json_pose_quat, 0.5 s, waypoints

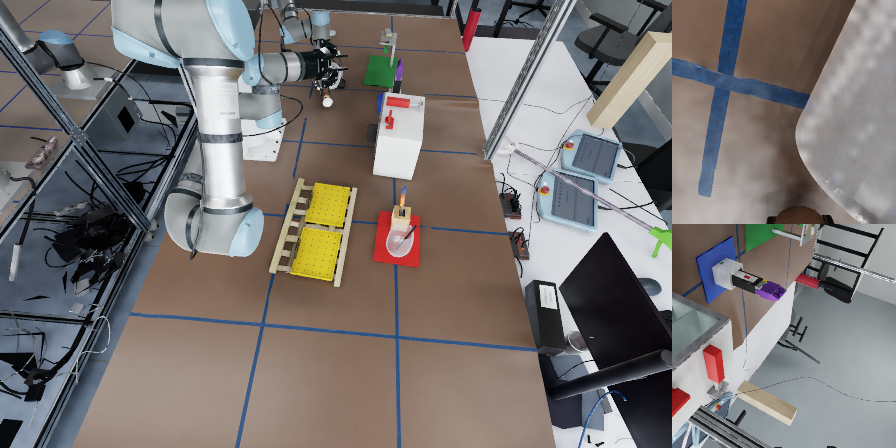R 375 -105 424, 77 60 -23, -8 45 89, 33. L 273 314 31, 8 -32 -94, 97 26 0, 34. Camera 422 -1125 1014, -3 57 -82, 100 8 1
{"right": {"position": [0.375, -0.105, 0.424], "rotation": [0.383, 0.190, 0.762, 0.487], "gripper": 0.033}, "left": {"position": [0.273, 0.314, 0.031], "rotation": [0.131, 0.601, 0.781, -0.103], "gripper": 0.034}}

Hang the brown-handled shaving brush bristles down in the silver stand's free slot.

{"left": {"position": [0.339, 0.365, 0.143], "rotation": [0.136, 0.704, 0.691, 0.090], "gripper": 0.000}}
